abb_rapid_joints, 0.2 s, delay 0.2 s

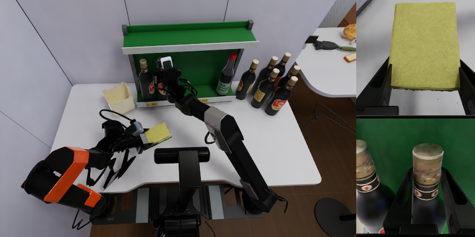R joints 44 138 -121 -14 -28 2, 515 68 257, 96 28 -4, 28 -96 1, 27. L joints -25 89 -20 -42 -36 17, 247 103 103, 39 -83 -38, -90 -43 0, 63. Camera -131 23 838, 54 -3 -84, -2 -100 2
T_ROB_R: MoveAbsJ [43.9,138.3,-120.7,-14.2,-27.5,2.3], vmax, fine, tool0;
T_ROB_R: g_MoveTo 27.4;
T_ROB_L: MoveAbsJ [-25.3,89.1,-20.0,-41.7,-35.7,16.7], vmax, fine, tool0;
T_ROB_L: g_MoveTo 63.2;

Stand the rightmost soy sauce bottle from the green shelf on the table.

T_ROB_R: MoveAbsJ [48.3,122.6,-104.9,-21.6,-31.5,2.3], vmax, fine, tool0;
T_ROB_R: g_MoveTo 0.0;
T_ROB_L: MoveAbsJ [-25.4,88.9,-20.6,-40.9,-35.6,16.7], vmax, fine, tool0;
T_ROB_L: g_MoveTo 23.5;
